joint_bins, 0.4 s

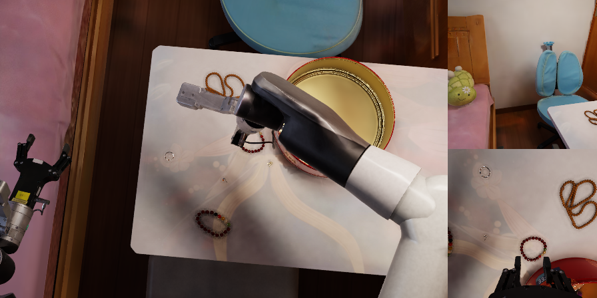R joints 97 15 -108 -75 64 62 34, 458 4 126, 5 14 -99, 97 -25 1, 32. L joints 37 21 -37 -123 -31 23 -29, 374 391 181, 94 -17 -28, -17 -99 3, 69. Camera 216 14 1303, 16 2 -99, 10 -100 0

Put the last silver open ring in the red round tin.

109 114 146 132 159 141 77 121 128 128 128 128 128 128 128 255
